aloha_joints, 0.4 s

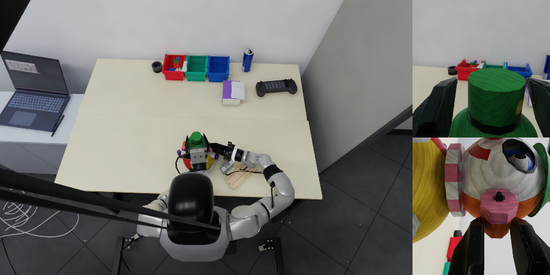R joints -52 -61 55 13 -31 -45 -23, 312 -42 178, 32 95 -1, 0 1 100, 20. L joints -40 0 -45 -36 -25 49 83, 314 16 253, 98 15 15, 15 -99 0, 57. Camera -110 -47 1058, 47 3 -88, 2 -100 -2
[-0.706, -0.008, -0.792, -0.622, -0.432, 0.857, 1.449, 0.68, -0.901, -1.070, 0.963, 0.224, -0.536, -0.790, -0.398, 0.24]

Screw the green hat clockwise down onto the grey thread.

[-0.726, -0.045, -0.813, -0.567, -0.433, 0.844, 1.526, 0.68, -0.901, -1.070, 0.963, 0.224, -0.536, -0.790, -0.398, 0.00]
